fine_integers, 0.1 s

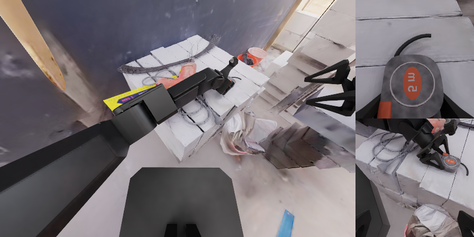R 452 -360 776, 38 73 -57, 89 -46 0, 99. L 649 -215 611, 45 -67 -59, -83 -56 0, 60. Base. Camera 218 23 1009, 50 0 -87, 0 -100 1
45217,-36042,77593,-20782,-12556,-10761,9870,64865,-21466,61114,21918,-11632,11054,5984,0,0,0

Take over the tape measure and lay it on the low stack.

45216,-36043,77583,-20786,-12558,-10756,9936,64663,-21790,60958,21827,-11548,11145,4448,0,0,3
